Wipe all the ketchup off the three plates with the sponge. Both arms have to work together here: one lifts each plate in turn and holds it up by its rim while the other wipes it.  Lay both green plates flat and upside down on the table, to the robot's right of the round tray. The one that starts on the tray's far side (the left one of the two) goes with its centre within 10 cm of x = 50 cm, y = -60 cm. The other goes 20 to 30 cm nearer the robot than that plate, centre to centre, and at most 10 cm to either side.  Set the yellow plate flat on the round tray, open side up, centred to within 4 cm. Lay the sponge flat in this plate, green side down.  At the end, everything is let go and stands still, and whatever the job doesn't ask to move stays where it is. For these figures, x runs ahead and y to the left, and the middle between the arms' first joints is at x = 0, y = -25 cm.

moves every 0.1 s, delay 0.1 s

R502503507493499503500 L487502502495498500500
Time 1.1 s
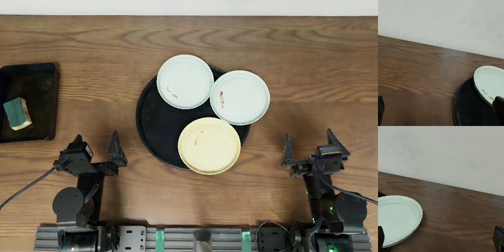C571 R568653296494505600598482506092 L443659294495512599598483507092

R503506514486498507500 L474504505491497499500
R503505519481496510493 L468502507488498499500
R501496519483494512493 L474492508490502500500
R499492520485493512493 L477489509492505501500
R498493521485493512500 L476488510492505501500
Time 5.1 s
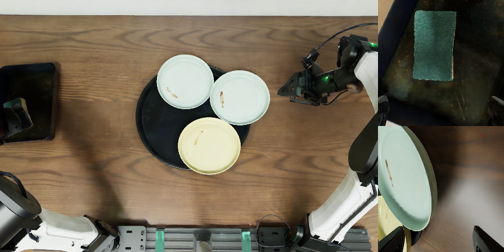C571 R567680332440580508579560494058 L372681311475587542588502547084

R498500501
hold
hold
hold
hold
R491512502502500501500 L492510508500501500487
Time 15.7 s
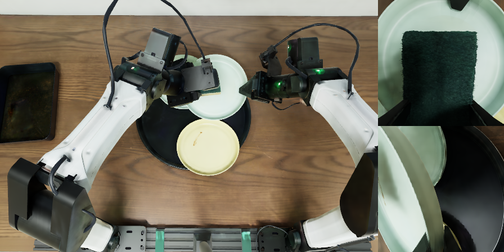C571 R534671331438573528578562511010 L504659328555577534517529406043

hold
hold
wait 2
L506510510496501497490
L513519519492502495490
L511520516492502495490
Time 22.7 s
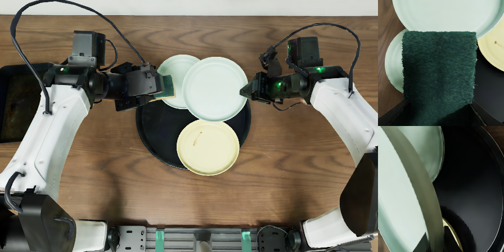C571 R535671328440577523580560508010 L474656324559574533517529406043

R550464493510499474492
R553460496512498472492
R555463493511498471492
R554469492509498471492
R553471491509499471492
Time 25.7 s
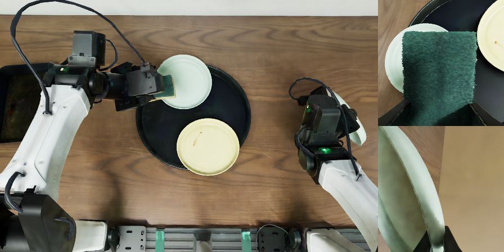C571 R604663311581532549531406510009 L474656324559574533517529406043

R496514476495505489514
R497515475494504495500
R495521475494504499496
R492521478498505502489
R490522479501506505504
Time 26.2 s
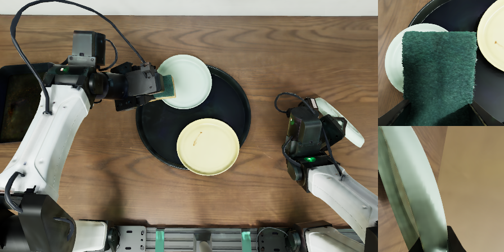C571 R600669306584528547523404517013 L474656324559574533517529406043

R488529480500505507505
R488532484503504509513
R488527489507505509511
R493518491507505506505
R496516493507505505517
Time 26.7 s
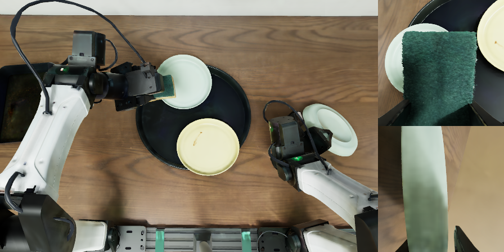C571 R594683300581540543532409526028 L474656324559574533517529406043

R498513494507505504517
R499514494504504503508
R500508494504503501500
R501507495504503501516
R502506495504503500516
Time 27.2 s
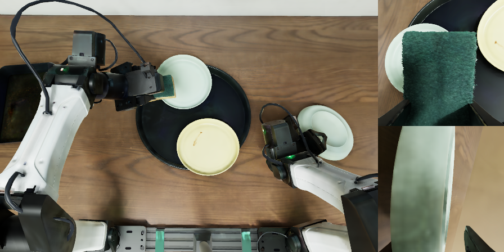C571 R592688300579544542537410524052 L474656324559574533517529406043

R503508494503503500508
R503508494503503500500
R504506493503503500500
R505506492503503499510
R505507492503503498510
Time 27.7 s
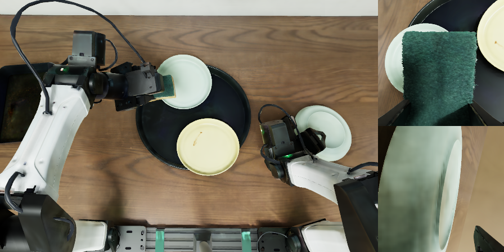C571 R592691301578546543539411523065 L474656324559574533517529406043

R506507489501503498505
R507504488500503497500
R506500489502503498500
R506500489502503498500
R506500489502503498500
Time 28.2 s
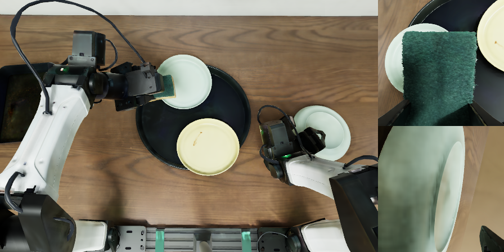C571 R591692301578546543540411523070 L474656324559574533517529406043

R506500490502503497500
R505498492502503497500
R504496495502502497500
R503496497502502498500
R502497498
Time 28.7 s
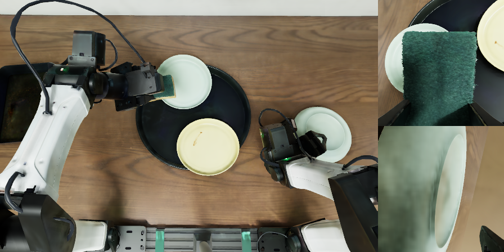C571 R593693299579545542539411522070 L474656324559574533517529406042

R501497500
hold
hold
hold
hold
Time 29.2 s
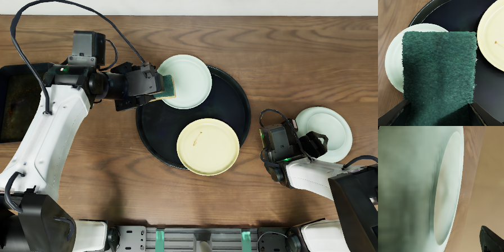C571 R593693299580543541538410521070 L474656324559574533517529406042

R496500498497500505500
R491501496494499511500
R481501498495500519500
R471501502496500525500
R464496501498500525500
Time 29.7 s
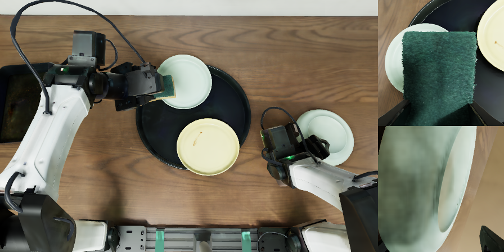C571 R591692293576555533546417533070 L474656324559574533517529406042

R461491499499501524500
R459482515500502526500
R459477532500504529500
R458473543500504531500
R459475542497503532500
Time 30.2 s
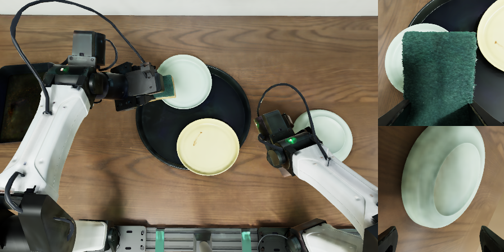C571 R579683297561573530564432535070 L474656324559574533517529406042

R462483537494502530500
R463488534493501529500
R468494526494500524500
R468497527494501524500
R467497529493501525500
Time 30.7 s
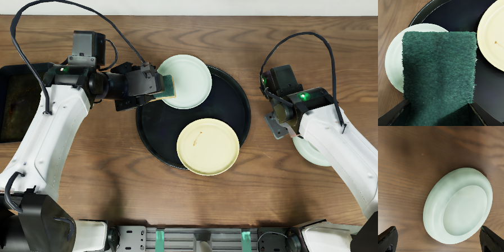C571 R567673311536590524584457535070 L474656324559574533517529406042

R472499526494501521500
R470501527495501523500
R467503530494501525500
R472505525494501522500
R469507526494500523494
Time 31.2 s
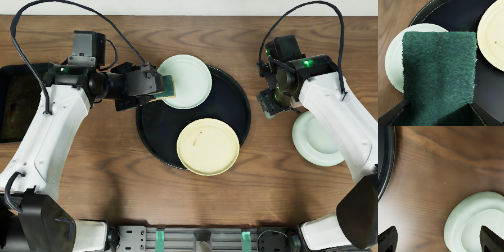C571 R558671323515597519592479534070 L474656324559574533517529406042

R466507528493500525494
R471507525495501522500
R470508525494501523500
R467507528494501525500
R471506526495501522500
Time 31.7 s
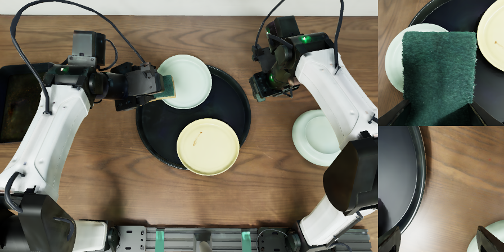C571 R550673332497599514594499533065 L474656324559574533517529406042

R470507525494501523495
R467506528493501525495
R472505525495501522500
R471507525494501524500
R468504528494501526500
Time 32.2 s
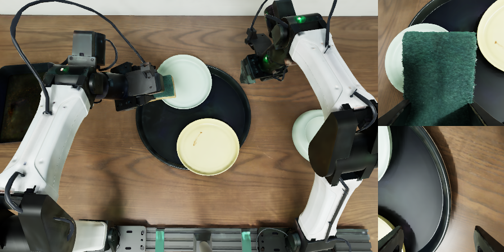C571 R541674342476597509593521530060 L474656324559574533517529406042

R472503526495501523500
R469510520494500524500
R467512518494500525500
R470512515494500523500
R473515509494500520500
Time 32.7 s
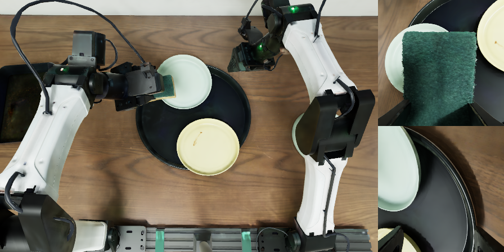C571 R531678352453588504586544526060 L474656324559574533517529406042

R477513506496500518500
R478512504497500516500
R481514499495500515495
R483517496493499513500
R483517496494499512500
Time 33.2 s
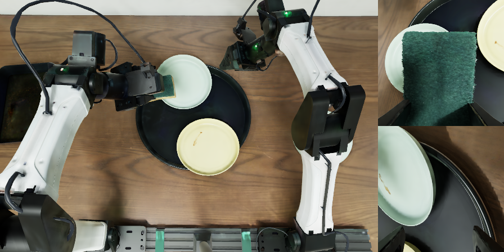C571 R526680354444582504581554525057 L474656324559574533517529406042

R484517497494499511500
R484516496494499510500
R485516496495498510500
R486515496495498510500
R488514495495498509500
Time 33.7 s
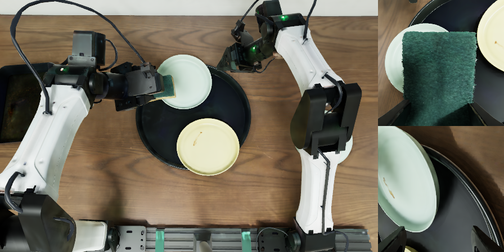C571 R524682355439579504578559523056 L474656324559574533517529406042

R490512495495498508500
R491511495495498507500
R491511495496498506500
R491511496496498506500
R493508496497499505500
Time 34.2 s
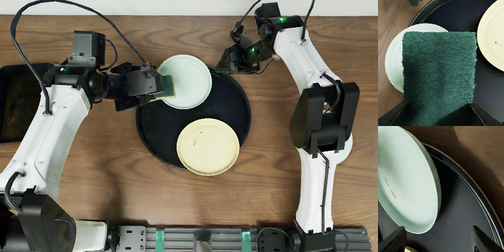C571 R523685354436577502576562522056 L474656324559574533517529406042

R494504498498499504500
R496500499
R498499500
R499498500
R499498501
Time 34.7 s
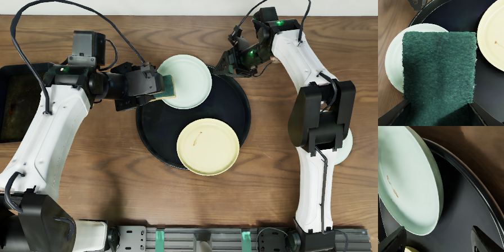C571 R521686353433575499573565521056 L474656324559574533517529406042

R500498501
R500498501
R500498501
R500498501
R500498501
R501498501
R501498501
R501498501
R501498501
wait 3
R493509502502500502500
R487518504503499503500
R486520499500499503500
R485523493496500503500
R486525492495500502500
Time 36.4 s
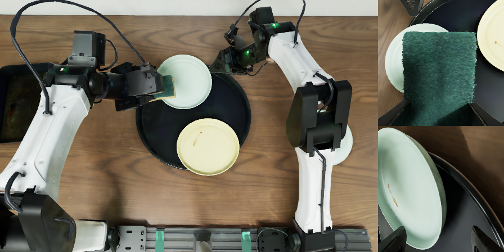C571 R517688356432573504571565527056 L474656324559574533517529406042

R488526491494501502500
R489524491494501501483
R490522492494501501483
R491520492495501501492
R493520493495501501500
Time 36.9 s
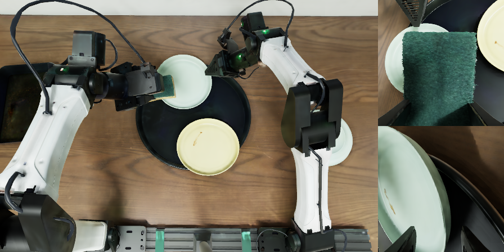C571 R513692356431573504571565527039 L474656324559574533517529406042

R493519492495501501488
R493519492495501501488
R493519491495500500494
R495518491494500500500
R498516492495500500500
